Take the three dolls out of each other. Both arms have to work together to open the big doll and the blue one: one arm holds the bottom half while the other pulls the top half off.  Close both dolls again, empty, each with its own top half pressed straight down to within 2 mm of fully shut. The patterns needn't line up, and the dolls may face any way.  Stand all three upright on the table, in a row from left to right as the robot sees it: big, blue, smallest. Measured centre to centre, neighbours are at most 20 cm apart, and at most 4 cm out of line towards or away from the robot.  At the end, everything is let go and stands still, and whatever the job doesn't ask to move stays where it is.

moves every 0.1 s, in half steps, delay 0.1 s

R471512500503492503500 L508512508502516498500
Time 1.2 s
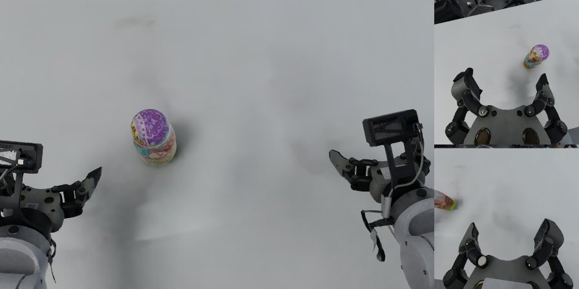C574 R559705310484558580598499521121e581701189 L441700301506557582600500493121e438696177

R445524500509482506500 L515524514507530495500
R411546495510472510500 L509534516507534495500
R393558493513468513500 L511538517505538495500
R385564493513464513500 L510538521505538495500
R385564491512464513500 L509534523508538493500
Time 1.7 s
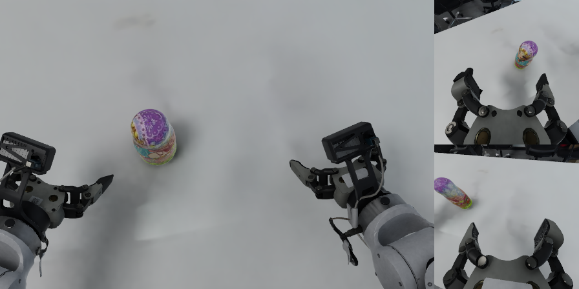C574 R536714310459544579589503545121e580701187 L447707304537551578591497459121e431695180

R387560494514466511500 L512534521508538493500
R386558497516466512500 L514534521507538495500
R386560497514464511500 L520534521507538495500
R388558498514464511500 L520532521508538493500e442468561
R389556504516464512500 L522530521508540493500e436458570
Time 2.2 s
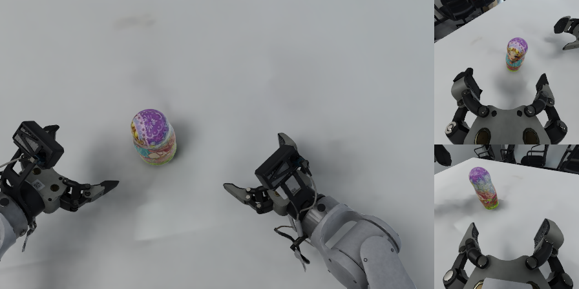C574 R510726309433528568572504569121e579701194 L452714308563542565573496432121e421691190

R390556508516466512500 L518534518505540497500
R410546517512472509500 L524530520505538497500
R428536521509476506500 L521532515506540501500e432398612
R462518516505488503500 L511524506502524502500e468436573
R486504507 L495514505499508506500e490474528
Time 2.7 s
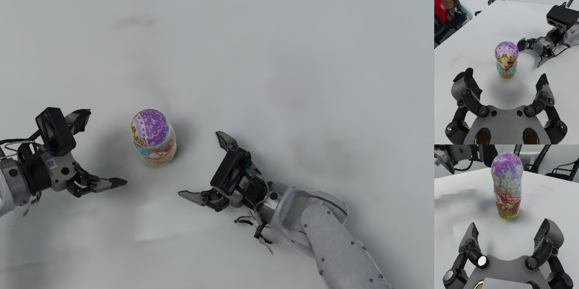C574 R488738311415514551552500585121e573700214 L459720312584533543546498411121e404675210

L496504501
hold
hold
hold
R474510517500500498481 L528506514500500500469
R448520534500500498481 L555510529500500500469
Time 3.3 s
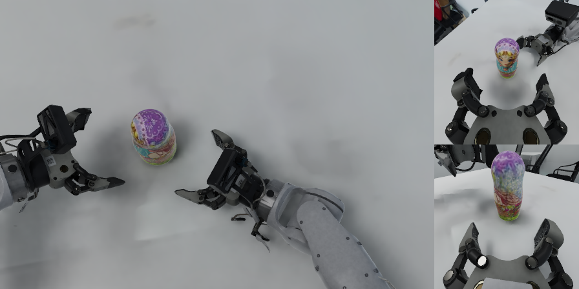C574 R486739312415514551552500586118e571698217 L459722313584535541544499410115e404672214

R427516543500500502488 L576510535500500498480
R420512548 L578510538e537498545
R433506536 L563510530e525490542
R447500527 L549508521
R474502515 L524504511
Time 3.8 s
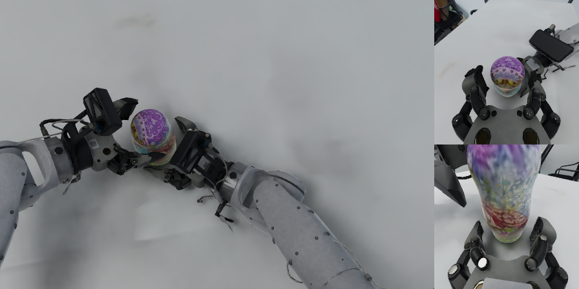C574 R471743321415514552552500585103e555689234 L475724321584535542545498411090e412673222

R489500506 L509500504
hold
Re505504497
Re505506495
Re505506495
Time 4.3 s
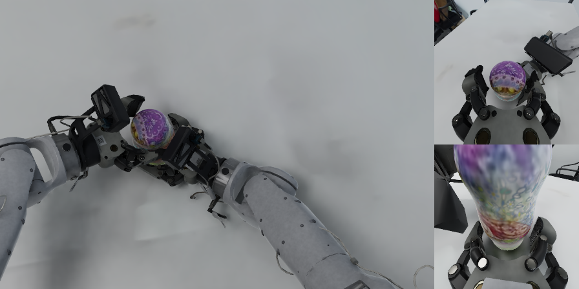C574 R468743322415514551552500586103e550683239 L477725322584535541545498411090e413673224

Re505506495
Re505506495
R500498500500500500460e508508493 L500498500500500500460
R500498498500500500460e508508493 L500498498500500500460
R502502498500500498460 L500498500500500500460
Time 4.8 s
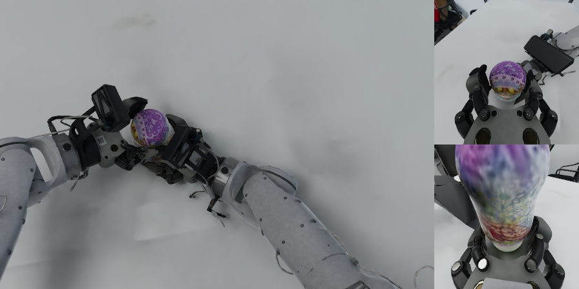C574 R468743323415514551552500586087e550683239 L477725322584535541545499410075e413673224

R502504498500500498460 L498500500500500500460e493492503
R502504498498500500460 L498494500500500500460
R502504500498500500460 L498490500500500502460
L498478500
R504504501 L500466500
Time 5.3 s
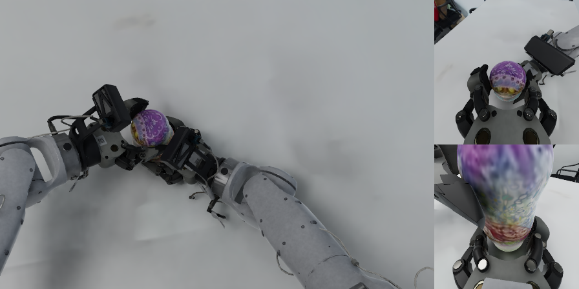C574 R467742322415514550551500586083e551684239 L476724321583537541545499411073e411671224

R506504501 L502446500e471474500
R512512503 L506428501503502495490e465468501
R510508502 L506426501
L500436498
R497502497 L500444500
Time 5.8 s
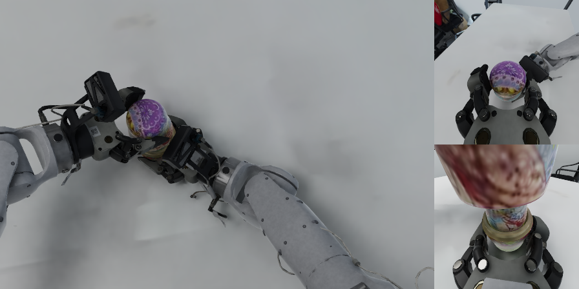C574 R469743323415514551552500586083e551684239 L477709321584535541544498410073e405667223

R497502497 L498454502
L498478502
L500490502e493488505
Le495490503
hold
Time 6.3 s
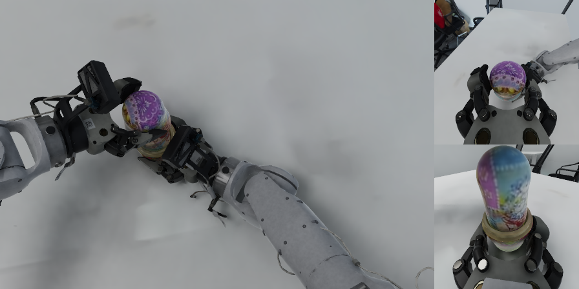C574 R469743323415514551552500586083e551684239 L477703322584535541544499410073e402664222

hold
R498502498500498500514 L478500489
R498502498500498500512 L458500478
R498480500499500496510e532536466 L430504466
R497454503e549554445 L415502457
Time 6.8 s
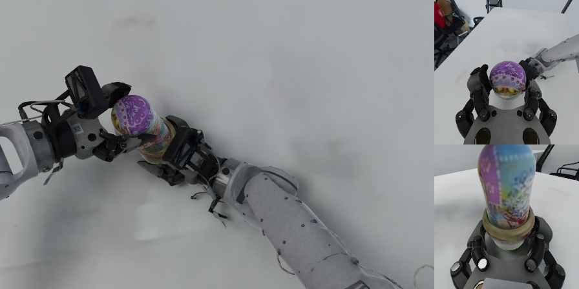C574 R468743323416518551551500586094e552685237 L469703318585535541544499410073e398662218

R504428501496500489500 L420504462
R505418503491500477500 L437504470
R501414506495500485500 L471502483e482476490
R497430505498498489500 L489502495e489476502
R497466503497498493500
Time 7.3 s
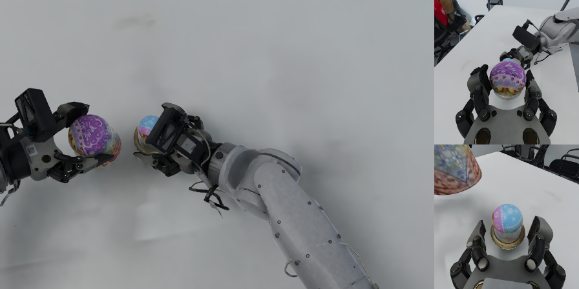C574 R469730323420534549551498586094e559694227 L456703312584535541545499410073e392658212

R495476505
R495488503
R493488503
R493490503
R493490503
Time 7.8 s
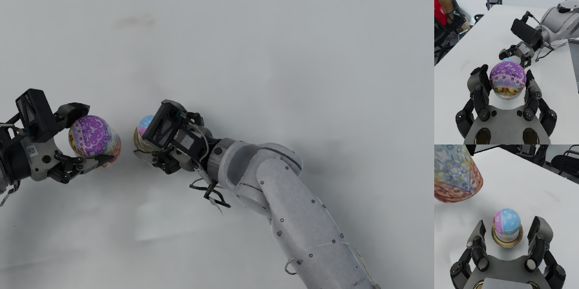C574 R469727323420536548551498586094e559694227 L456703312584535541544499410073e391657212

R495492503
R498494502
hold
hold
hold
R500498502502500502460
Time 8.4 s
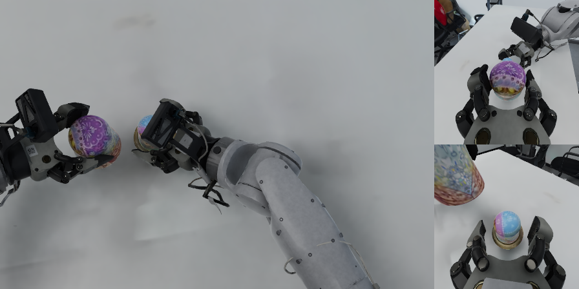C574 R469727323420535548551498586094e559694227 L456703312584535541544499410073e391656212

R500500502500500502460
R502504500500500498460
R502502500500500500460
R500500500500500500460
R500500500500500500460
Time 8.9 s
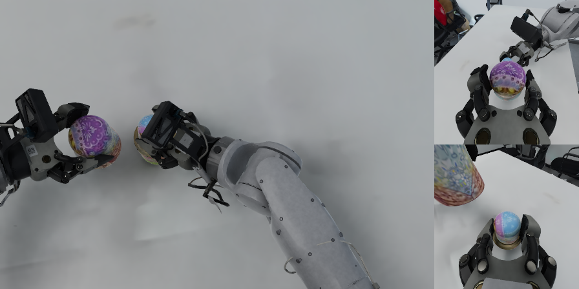C574 R468726323420535548551498586055e559693227 L456703312584535541544499410073e391656212

R500484500500500500460
R500470500
R500446502
R500434500
R498434500
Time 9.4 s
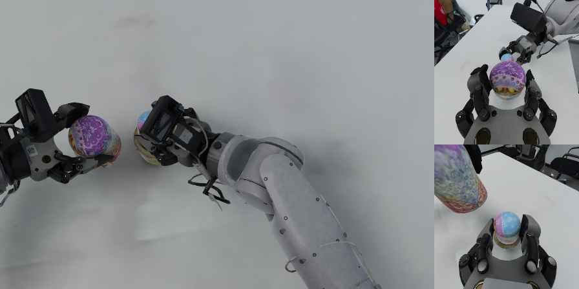C574 R469718323420536548551498586055e559694226 L456703312584535541544499410073e391656212

R498446500
R498472500
R498488500
hold
hold
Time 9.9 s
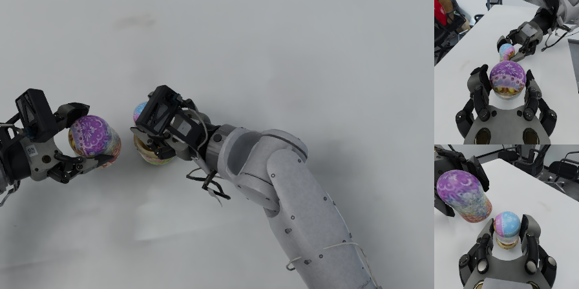C574 R469711323420535548551498586055e559694226 L456703312584535541544499410073e391656212

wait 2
R527500498
R556500498500496500490
R596508503500494498490
R618512503500492498490
R626532505500494498490 L522512511e508496518
R622550504500494498490 L545524520e519504533
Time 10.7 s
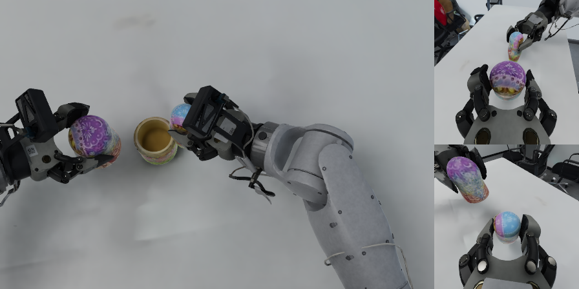C574 R487711322416534543545498590055e569695225 L457704312584535542545499411073e392657213

R608562501498494498490e590488508 L572536528
R598568503498494498490e587480515 L584544537
R577568503499492494490 L575548533
R561562503499496494490 L560548525
R532546503500498498490 L533544518
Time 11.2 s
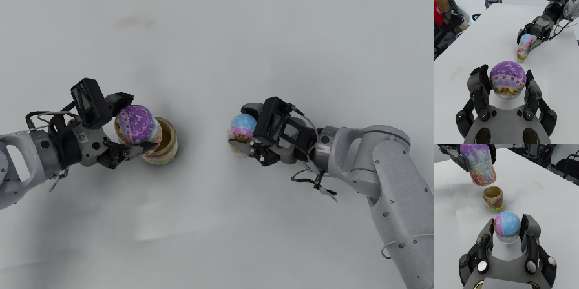C574 R509725322413534537538498592055e586693226 L473714320584535541544499410073e401662223

R516540501e528480523 L519538506
R506520501e524482520 L504524501
R508512500 L502510498
R506502501 L502504498
L502502498
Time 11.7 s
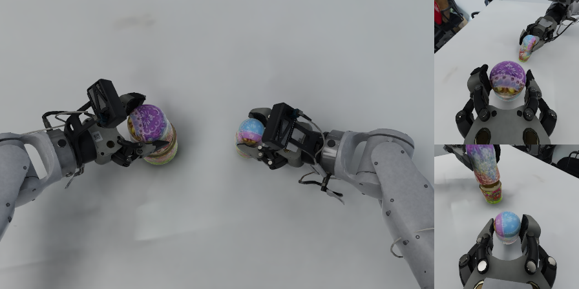C574 R512731322413534536538498593055e590690229 L476719322584535542545499411073e407665226

L502502498
L502504498
L502502498
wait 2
L502510498
L506516499
L504522499
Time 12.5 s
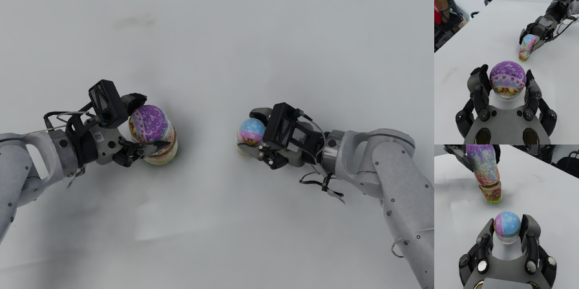C574 R512731322413534536538498593055e591690229 L477720322584535541544499410073e407665227

L502524500
L498526502
L500528500
L498522498
L499516496e501494506
